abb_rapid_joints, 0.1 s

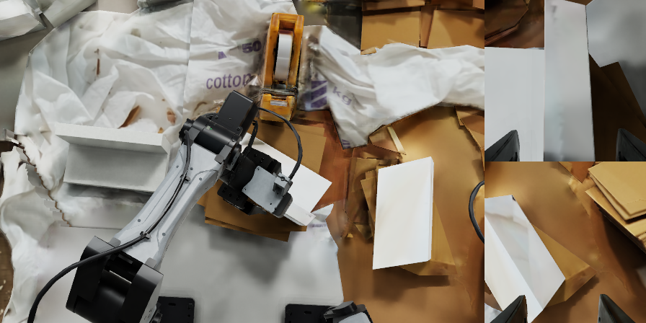R joints -62 79 92 -85 -13 -22, 162 -408 280, 35 -16 -92, -60 -80 -9, 43. L joints -25 102 74 -64 41 95, 238 -43 128, -29 -58 -76, -87 48 -4, 59. Camera 148 2 983, 17 1 -98, 5 -100 0
T_ROB_R: MoveAbsJ [-62.0,78.7,92.0,-84.7,-13.4,-21.8], vmax, fine, tool0;
T_ROB_R: g_MoveTo 43.4;
T_ROB_L: MoveAbsJ [-25.3,101.8,74.2,-63.6,40.7,94.9], vmax, fine, tool0;
T_ROB_L: g_MoveTo 59.1;

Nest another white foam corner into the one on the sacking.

T_ROB_R: g_MoveTo 44.5;
T_ROB_L: MoveAbsJ [-25.2,103.3,74.0,-63.5,42.0,94.5], vmax, fine, tool0;
T_ROB_L: g_MoveTo 58.9;
